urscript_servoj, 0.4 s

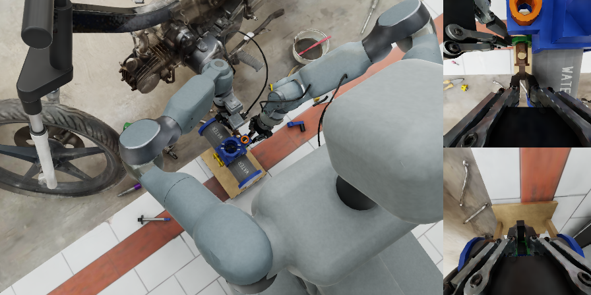R joints -3 49 -84 98 -146 27 17, 288 -45 114, -4 41 -91, -100 -5 2, 16. L joints -1 -77 73 -69 14 -28 68, 360 -12 141, -28 -3 -96, -5 100 -2, 11. Camera 48 229 1376, 21 -13 -97, -53 -84 0
servoj([-0.0522, 0.8547, -1.4703, 1.7042, -2.5437, 0.4727, 0.2993]) # right
rq_move(215) # right
servoj([-0.0139, -1.3363, 1.2738, -1.1971, 0.2518, -0.4897, 1.1899]) # left
rq_move(228) # left

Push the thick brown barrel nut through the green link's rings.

rq_move(255) # right
servoj([-0.0259, -1.3480, 1.2834, -1.1745, 0.2229, -0.5076, 1.1981]) # left
rq_move(255) # left
